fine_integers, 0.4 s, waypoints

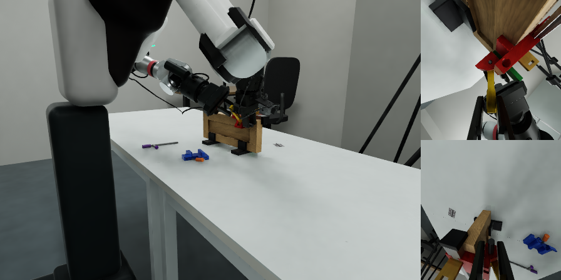R 346 -92 128, 24 8 -97, -96 -14 -25, 20. L 296 -52 171, 54 -68 -49, 75 12 65, 16. Camera -296 -916 328, 49 83 -25, 86 -51 0
34645,-9235,12809,-22053,18998,-1939,1977,29632,-5203,17111,16033,13324,-332,1558

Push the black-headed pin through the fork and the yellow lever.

34086,-9749,14673,-22336,18836,-2024,1855,28765,-5261,16152,15915,11906,1301,0
